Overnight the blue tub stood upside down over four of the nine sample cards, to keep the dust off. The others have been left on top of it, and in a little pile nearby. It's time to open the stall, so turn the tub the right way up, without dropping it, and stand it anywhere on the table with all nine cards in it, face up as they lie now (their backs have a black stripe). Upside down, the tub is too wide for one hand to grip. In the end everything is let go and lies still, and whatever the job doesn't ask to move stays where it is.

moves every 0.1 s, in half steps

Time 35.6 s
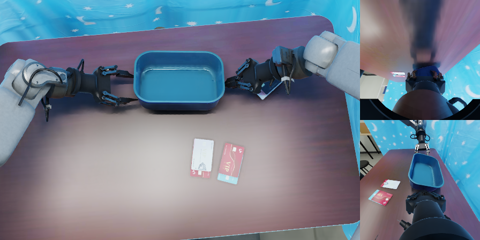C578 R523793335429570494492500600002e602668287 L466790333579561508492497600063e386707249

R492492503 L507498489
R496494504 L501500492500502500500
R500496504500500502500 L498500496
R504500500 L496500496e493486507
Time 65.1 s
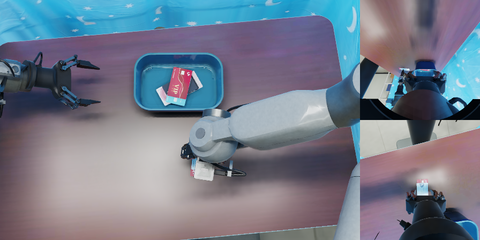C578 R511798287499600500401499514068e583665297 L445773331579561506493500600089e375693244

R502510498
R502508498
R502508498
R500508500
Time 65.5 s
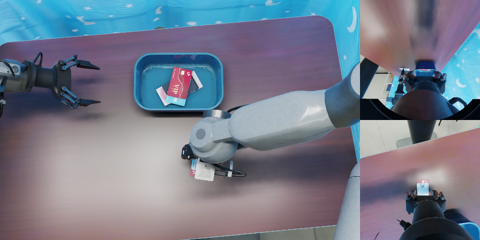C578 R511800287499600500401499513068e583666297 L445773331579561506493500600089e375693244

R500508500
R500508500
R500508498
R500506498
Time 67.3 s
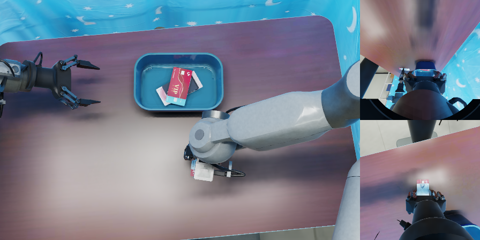C578 R511802287500600500401500513053e582667297 L445773331579561506493500600089e375693244

R500502500500500500487
R500502500500500500487
R500502500500500500493
R500502500500500500493
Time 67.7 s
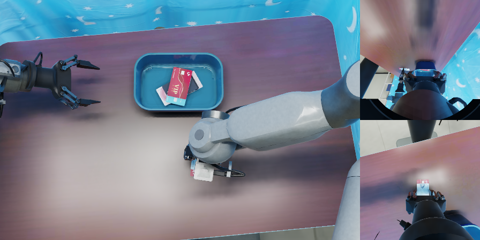C578 R511802287500600500401500513053e582667297 L445773331579561506493500600089e375693244

R500492500500500500493
R500484500
R500460500
R502440502
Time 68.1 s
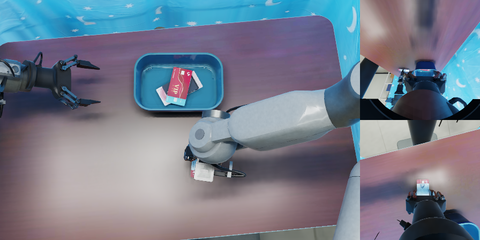C578 R511797286500600499401500513053e583665297 L445773331579561506493500600089e375693244

R499456506
R499482506
R502496500
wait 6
R494460521500502500490
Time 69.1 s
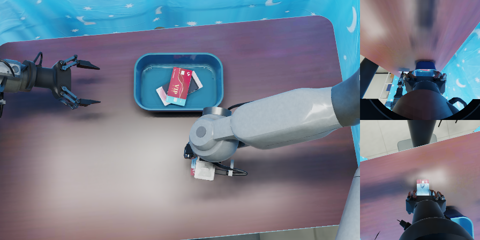C578 R511792287500600499401500513053e585660296 L445773331579561506493500600089e375693244

R487420543
R476402572504504502490
R476406578504506502490
R476434580504506500490
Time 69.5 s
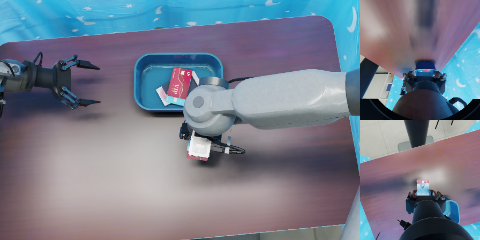C578 R508776298500600499401500516053e586651295 L445773331579561506493500600089e375693244

R476458580
R476472574502504500490
R485482547
R485492549
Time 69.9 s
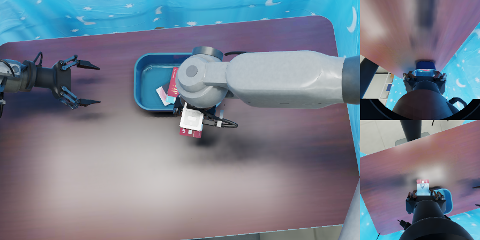C578 R504770310499600500402500518053e583649296 L445773331579561506493500600089e375693244

R482500558500502500490
R476500576
R483502544
R483508544500504500490
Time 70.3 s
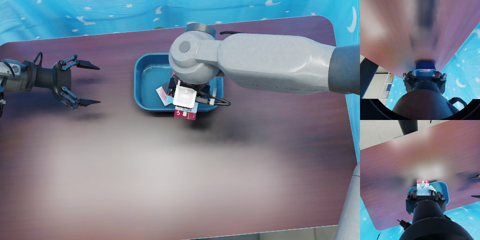C578 R501770321499600500402499520053e578650298 L445773331579561506493500600089e375693244

R480516554
R478518572500504498490
R483514543
R487534527
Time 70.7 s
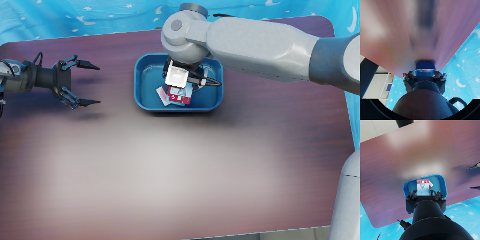C578 R498773332500600500402500522053e572653300 L445773331579561506493500600089e375693244

R490558523500502500490
R491568525
R495546512
R496540504
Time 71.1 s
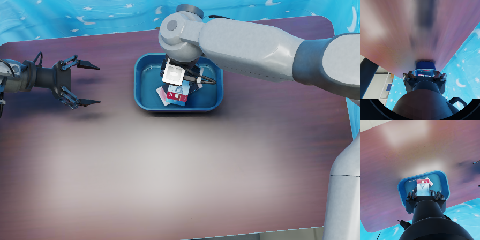C578 R496782336500600500403500523053e568660301 L445773331579561506493500600089e375693244

R498540504
R500542500e494540499
R500534498e498536500
R496528496
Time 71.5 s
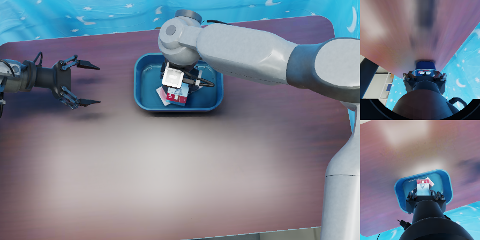C578 R496789336500600500403500522053e567665301 L445773331579561506493500600089e375693244

R500522500
R498518502
R498518500
R500516498
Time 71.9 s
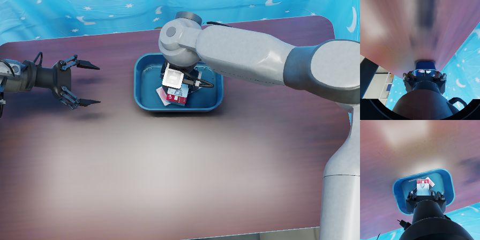C578 R496792337500600500403500523053e566667301 L445773331579561506493500600089e375693244

R500516498e502524498
R500514500e504526496
R498512498498502500517
R500508498498502500517
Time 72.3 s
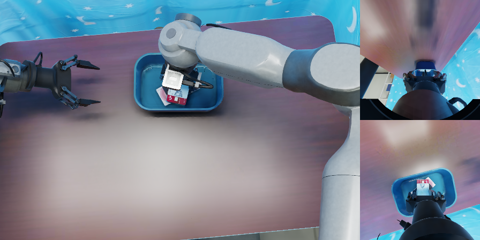C578 R496794337500600500403500523060e566670301 L445773331579561506493500600089e375693244

R498504498500500500513
R498502498
hold
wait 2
R500456500
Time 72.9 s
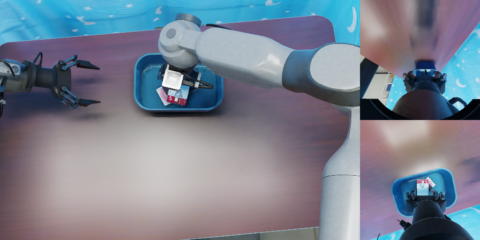C578 R496793336501600499403501523068e567669301 L445773331579561506493500600089e375693244

R502410500
R519382510502500502521
R541384514502500502521
R569400513502502500515
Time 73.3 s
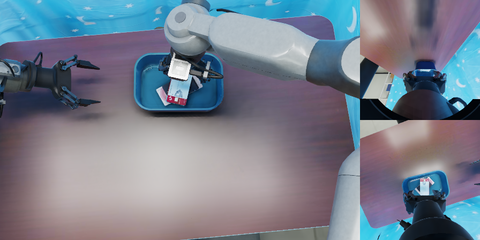C578 R501773336500600499402500522086e576658299 L445773331579561506493500600089e375693244

R581410513
R589416511
R591416512
R557446510e545456475
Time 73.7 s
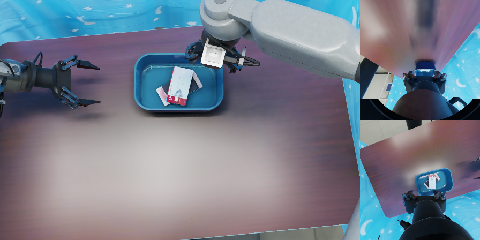C578 R517758338500600499403500523088e589649294 L445773331579561506493500600089e375693244

R521478506e513472489
R504498500
hold
hold
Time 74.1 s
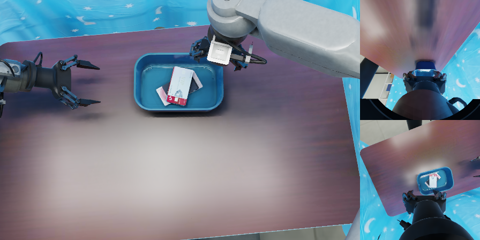C578 R518757338500600500403500523088e591647292 L445773331579561506493500600089e375693244

hold
hold
hold
hold
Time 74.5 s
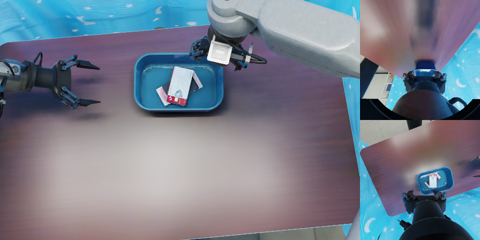C578 R518757338500600500403500523088e591646292 L445773331579561506493500600089e375693244

hold
hold
hold
hold
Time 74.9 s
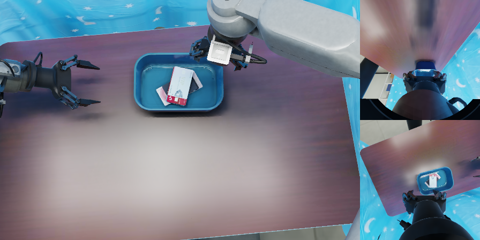C578 R518757338500600500403500523088e591646292 L445773331579561506493500600089e375693244

hold
hold
hold
hold
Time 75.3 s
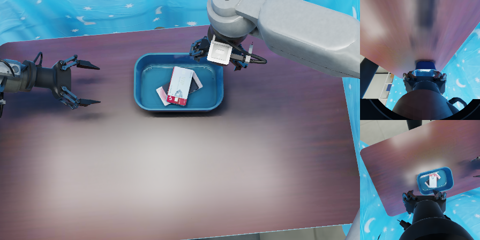C578 R518757338500600500403500523088e591646292 L445773331579561506493500600089e375693244

done
